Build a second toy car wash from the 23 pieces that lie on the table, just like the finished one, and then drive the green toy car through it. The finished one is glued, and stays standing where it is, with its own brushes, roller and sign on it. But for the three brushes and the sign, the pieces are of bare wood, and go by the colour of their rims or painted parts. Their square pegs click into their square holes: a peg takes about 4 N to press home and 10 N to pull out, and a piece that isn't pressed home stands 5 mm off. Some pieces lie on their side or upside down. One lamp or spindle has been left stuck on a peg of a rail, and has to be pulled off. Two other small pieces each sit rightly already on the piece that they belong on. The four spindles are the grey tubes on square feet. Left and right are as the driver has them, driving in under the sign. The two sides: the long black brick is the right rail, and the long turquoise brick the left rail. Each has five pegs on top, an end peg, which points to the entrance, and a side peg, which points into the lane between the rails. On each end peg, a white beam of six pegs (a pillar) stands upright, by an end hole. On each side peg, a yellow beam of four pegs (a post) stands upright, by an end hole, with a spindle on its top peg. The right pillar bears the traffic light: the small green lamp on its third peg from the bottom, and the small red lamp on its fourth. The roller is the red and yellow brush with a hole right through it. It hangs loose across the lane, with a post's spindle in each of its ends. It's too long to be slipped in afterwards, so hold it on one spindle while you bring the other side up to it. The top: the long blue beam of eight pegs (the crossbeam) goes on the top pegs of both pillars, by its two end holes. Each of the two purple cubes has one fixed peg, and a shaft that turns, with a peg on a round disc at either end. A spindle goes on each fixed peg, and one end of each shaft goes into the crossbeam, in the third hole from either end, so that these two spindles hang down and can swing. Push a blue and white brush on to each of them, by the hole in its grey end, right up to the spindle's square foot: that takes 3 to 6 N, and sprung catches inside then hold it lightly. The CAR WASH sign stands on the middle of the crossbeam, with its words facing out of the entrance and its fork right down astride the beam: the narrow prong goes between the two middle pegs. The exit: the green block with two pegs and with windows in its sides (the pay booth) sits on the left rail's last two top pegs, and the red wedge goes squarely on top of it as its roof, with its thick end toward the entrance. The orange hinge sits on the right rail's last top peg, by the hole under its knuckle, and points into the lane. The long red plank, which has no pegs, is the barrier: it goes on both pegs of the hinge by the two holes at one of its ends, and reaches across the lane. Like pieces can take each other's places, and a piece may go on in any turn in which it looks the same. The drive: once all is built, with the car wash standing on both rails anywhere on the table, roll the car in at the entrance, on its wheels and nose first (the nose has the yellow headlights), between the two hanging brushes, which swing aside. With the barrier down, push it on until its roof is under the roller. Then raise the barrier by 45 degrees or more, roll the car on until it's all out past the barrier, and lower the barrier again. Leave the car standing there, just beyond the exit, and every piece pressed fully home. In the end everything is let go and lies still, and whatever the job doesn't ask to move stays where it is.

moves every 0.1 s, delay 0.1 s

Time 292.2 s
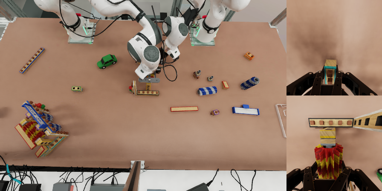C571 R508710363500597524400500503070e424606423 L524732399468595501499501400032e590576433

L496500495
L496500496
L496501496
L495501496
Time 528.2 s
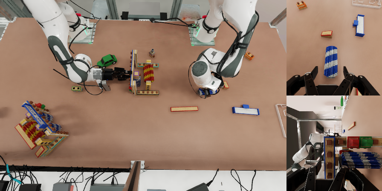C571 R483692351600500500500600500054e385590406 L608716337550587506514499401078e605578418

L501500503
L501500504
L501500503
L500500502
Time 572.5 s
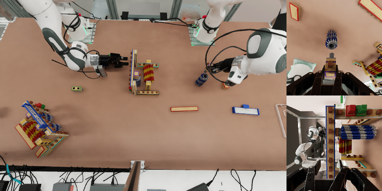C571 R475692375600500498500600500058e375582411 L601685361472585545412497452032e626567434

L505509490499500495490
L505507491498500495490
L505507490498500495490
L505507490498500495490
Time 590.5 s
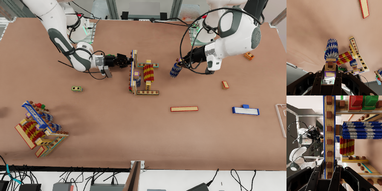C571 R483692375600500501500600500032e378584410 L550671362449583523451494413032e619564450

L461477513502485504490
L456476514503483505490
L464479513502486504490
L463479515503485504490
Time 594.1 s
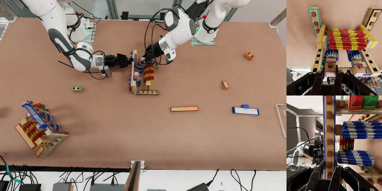C571 R483692375600500501500600500032e378584410 L496691375436577499498498400032e604570435

L487504498503497498490
L487503498503497499490
L489501497503497500490
L490499497502497501490
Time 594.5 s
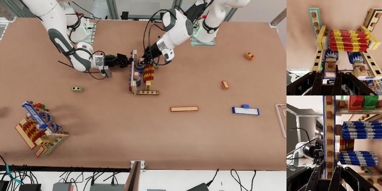C571 R483692375600500501500600500032e378584410 L495693376438579499498498400032e603571434

L490497497502498501490
L491496497502498501490
L491495497502498501490
L491495498502498501490
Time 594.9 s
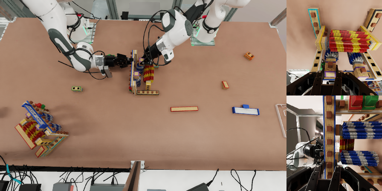C571 R483692375600500501500600500032e378584410 L495693375439579499499498400032e603571433

L492496498502498501490
L494498499
L496499500
hold
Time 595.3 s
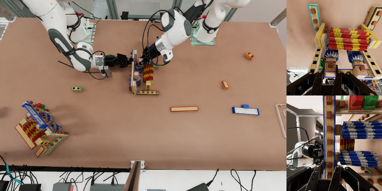C571 R483692375600500501500600500032e378584410 L493692375438578499500500400032e603572432

hold
hold
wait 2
L501499500500501492490
L501499499500503484490
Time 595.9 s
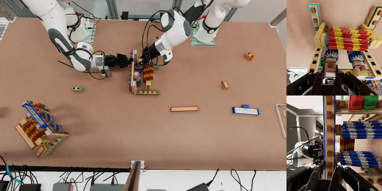C571 R483692375600500501500600500032e378584410 L493693375439579500500500400032e602572432

L501500499500502485490
L501499499501501490490
L502499501501501495490
L504500502
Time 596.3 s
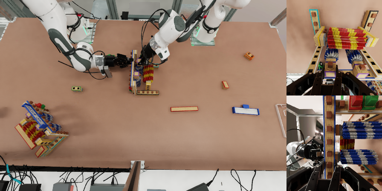C571 R483692375600500501500600500032e378584410 L491693374449586499499498400032e601572433

L504500502
L504500502
L504500502
L504500502
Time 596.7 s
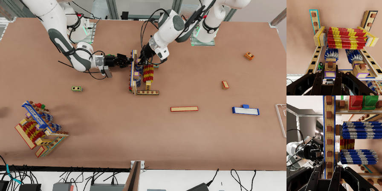C571 R483692375600500501500600500032e378584410 L491693374450586499499498400032e600572433

L503500501
L503500501
L501499501
hold
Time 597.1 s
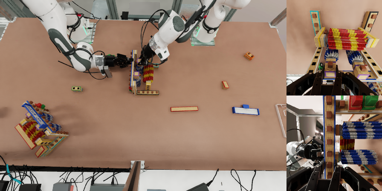C571 R483692375600500501500600500032e378584410 L492693374450587501498500400032e600572433

L499498501
hold
hold
L500500500
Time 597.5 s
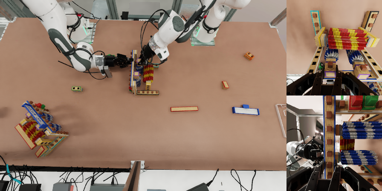C571 R483692375600500501500600500032e378584410 L492693374450587501498500400032e600572433

hold
L500500500
L499500500
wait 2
L499500500
L498501500
hold
L498501500
L498501499
L498501499
L498501499
L498502499
L498502499
L498502499
L498502499
L497502499
L497502499
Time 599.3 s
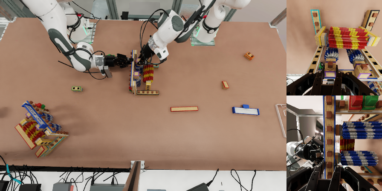C571 R483692375600500501500600500032e378584410 L491693375451587501498500400032e600572433

L497501499
L496500499
L495499500
L494499500
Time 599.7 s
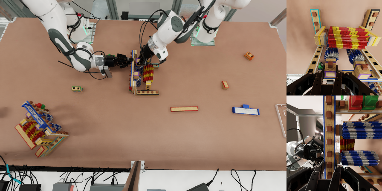C571 R483692375600500501500600500032e378584410 L491693374451587501498500400032e599573432

L494499500
L495499500
L495499500
L495499500
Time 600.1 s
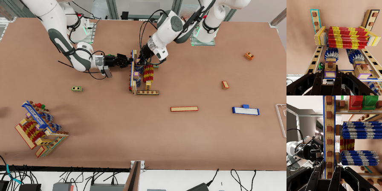C571 R483692375600500501500600500032e378584410 L490693375451587501498500400032e599573432

L495499500
L496500500
hold
hold
hold
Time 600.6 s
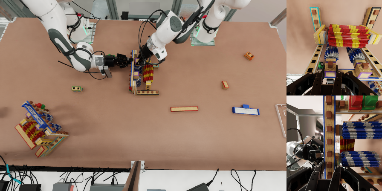C571 R483692375600500501500600500032e378584410 L489693375451587501498500400032e599573432

R503499501 L497499500
R505499502 L493498501
R507498502 L489496501500500502490
R509497503 L485495502
R511496504500499499490 L483494502
R513496504 L480493503
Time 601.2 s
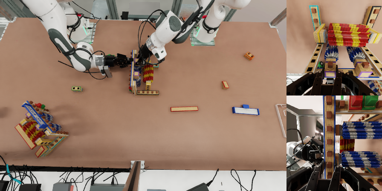C571 R483692375600500501500600500032e378584410 L488693375450587501498500400032e598573431

R513496504 L481493503
R513496504 L481493503
R513496504 L482493503500501503490
R514496504 L482493503500501503490
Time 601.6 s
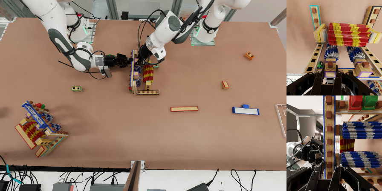C571 R483692375600500500500600500032e378584410 L488693375451587501498500400032e598573431

R514496504 L482493503500501503490
R514496504 L482493503500501503490
R514496504 L482493503500501503490
R514496504 L482493503500501503490
R510497503 L487495502
R507498502 L492497501500501502490
R504499501500499500490 L495498500
R504499501 L495498500
R502500501 L498499500500501501490
R500500500500500500490 L501500499
R498501500 L504501499500501500490
R496502499 L507502498
R494502499500501501490 L509503498
R494502499 L509503498
R494502499 L509503498
R494502499 L509503498
R494502499 L509503498
R494502499 L509503498
R494502499 L509503498
R494502499 L509503498
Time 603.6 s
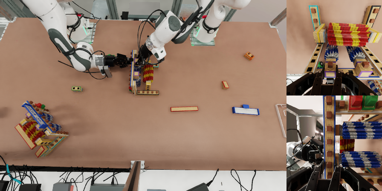C571 R483692375600500500500600500032e378584410 L488693375451587501497499400032e598573431

R494502499 L509503498
R496502499 L507502498
R497501500 L505501499
R499501500500500501490 L502501499
R500500500 L500500500
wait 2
R500500500500500500522 L500500500500500500522
R500500500500500500522 L500500500500500500522
R500500500500500500522 L500500500500500500522
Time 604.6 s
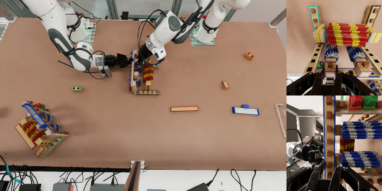C571 R483692375600500500500600500037e378584410 L488693375451587501497499400037e598573431

R500500501500500500516 L500500500500500500516
R500502501
R500504502
R501504501 L499499502
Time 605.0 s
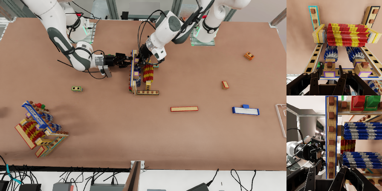C571 R483691375600500500500600499054e378583410 L488693374451587501498499400053e598573431

R501504500
R501503499
R502503499
R502503499
R502503499
R502503499 L507487501
R502503499 L515474500
R502502499 L518471500
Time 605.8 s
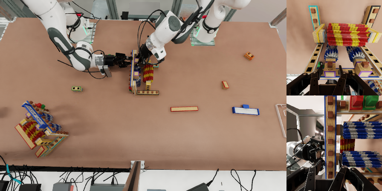C571 R483691375600500500500600500054e378583410 L488692374451587500497499400053e599573432

R502501499 L532475496500500498500
R502500498 L544484492501500497500
R502499498 L555493490501500495500
R502499498 L547498494501500496500
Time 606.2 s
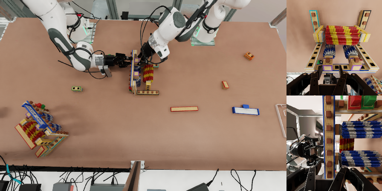C571 R483692375600500500500600500054e378584410 L495686370452588500497499400053e602570436

L547500494500500496516
L547502494500501496516
L552503492501501496515
L545502494501501496500
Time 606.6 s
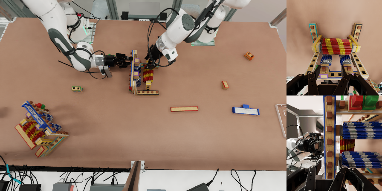C571 R483692375600500500500600500054e378584410 L505688366455589500497498400069e606569437

L546501493501501496500
L547501493500501496500
L552503492500501496500
L545502495500501496500
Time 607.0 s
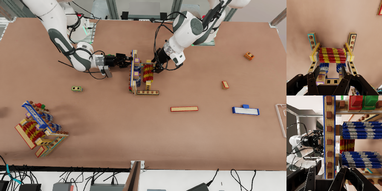C571 R483692375600500500500600500054e378584410 L516689361457590500497499400069e608568438

L547502495500501496500
L548502494500501496500
L553503492500502495500
L545502496501502495500
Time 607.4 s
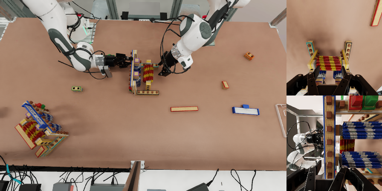C571 R483692375600500500500600500054e378584410 L527691357459591500498498400069e610567438

L547502495501502495500
L549502494500502495500
L554503492500502494500
L546502496500502495500
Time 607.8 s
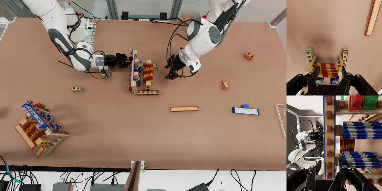C571 R483692375600500500500600500054e378584410 L538693352462592500497499400069e612567438

L547502496500502495500
L548502495500502494500
L553503493500502494500
L544502497500502495500
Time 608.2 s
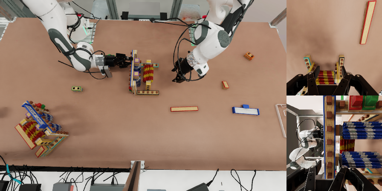C571 R483692375600500500500600500054e378584410 L549694348465594499497498400069e614567437

L546502496501502495500
L547503496501502494500
L552504494501502494500
L543503496501502495500
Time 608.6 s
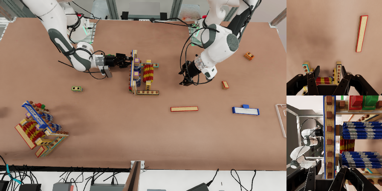C571 R483692375600500500500600500054e378584410 L560695343468595499497498400069e616567436

L544504495501502495500
L544505494501502495500
L549506491501502495500
L540505494501502496500
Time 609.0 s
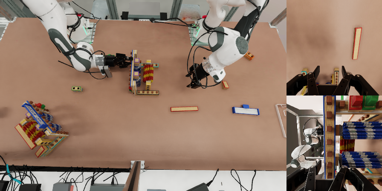C571 R483692375600500500500600500054e378584410 L573696339471596498497497400069e618567436

L542507493502502495500
L542508491502503495500
L547509487502503495500
L538507489502502496500
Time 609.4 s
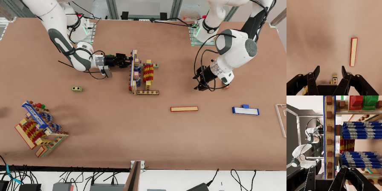C571 R483692375600500500500600500054e378584410 L583698337474597498496497400069e620567434

L539508487502502496500
L541508487502502495500
L545508485502503495500
L538507488502502496500
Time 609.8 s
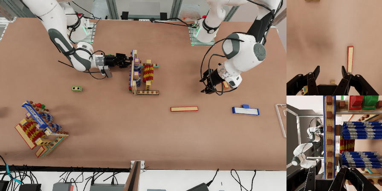C571 R483692375600500500500600500054e378584410 L593699332477597498496497400069e621568431

L539507487502502496500
L541508487502502496500
L546508485503502495500
L538507489503502496500
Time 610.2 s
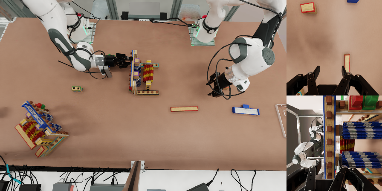C571 R483692375600500500500600500054e378584410 L604701328480598498496497400069e623570428

L540507488503502496500
L541508486502503496500
L547509485502503495500
L538507489502502496500
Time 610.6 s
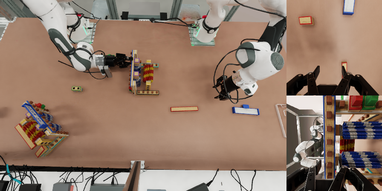C571 R483692375600500500500600500054e378584410 L615702323483599498495497400069e625571424

L540508488503502496500
L541508487503502495500
L547508485503502495500
L539506488503502496500
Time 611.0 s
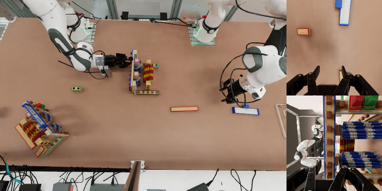C571 R483692375600500500500600500054e378584410 L625704319487599498495497400069e627574420

L540507488503502496500
L542508487503502496500
L547508485502503495500
L539507489502502496500
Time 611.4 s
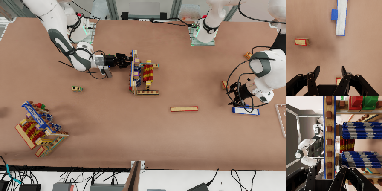C571 R483692375600500500500600500054e378584410 L636706314489599498495497400069e629576416

L540510489503502496500
L541513489503502496500
L546515486503502495500
L538513489503502496500
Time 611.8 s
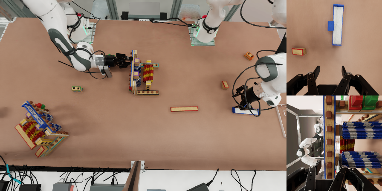C571 R483692375600500500500600500054e378584410 L646708310492600497494497400069e632580411

L538518490503502496500
L537523490503502496500
L537525490503502495500
L532522491503502496500
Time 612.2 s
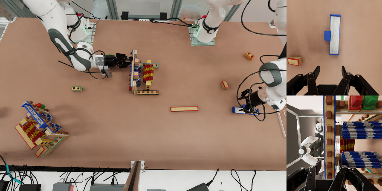C571 R483692375600500500500600500054e378584410 L656714307495600498494498400069e634584406

L528521492502502496500
L524520493502502496500
L521518494501502496500
L520516495501502496500
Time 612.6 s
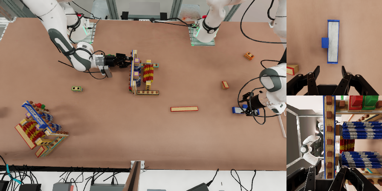C571 R483692375600500500500600500054e378584410 L661720305497600500494500400069e635589402

L517513496500502497500
L515511498500502497500
L513510499
L511510500
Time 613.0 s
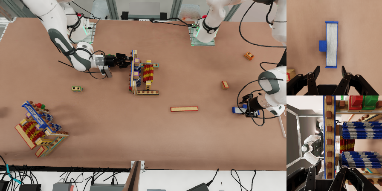C571 R483692375600500500500600500054e378584410 L662723304498600500493500400069e636591400

L510511500
L510512500
L509510500
L509507500
